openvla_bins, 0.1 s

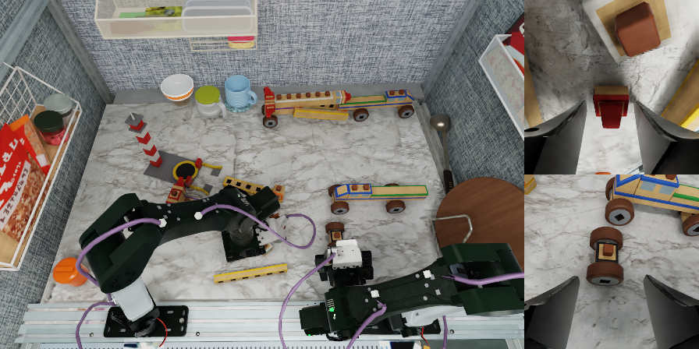R 198 192 792, 5 -69 72, 97 -14 -20, 69. L -82 208 868, 3 53 85, 23 82 -52, 49. Camera 859, -2 -54 -84

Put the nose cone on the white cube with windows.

128 128 128 128 128 128 211 128 128 128 128 129 128 137
